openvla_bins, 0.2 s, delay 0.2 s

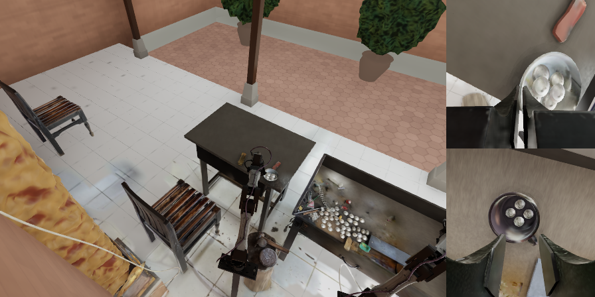R 1133 539 1228, 58 64 50, -38 76 -53, 41. L 273 167 1635, 37 1 93, 89 -28 -35, 4. Camera 1379, 0 -69 -72

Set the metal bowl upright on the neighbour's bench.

131 130 128 126 130 129 122 127 130 132 128 127 127 0
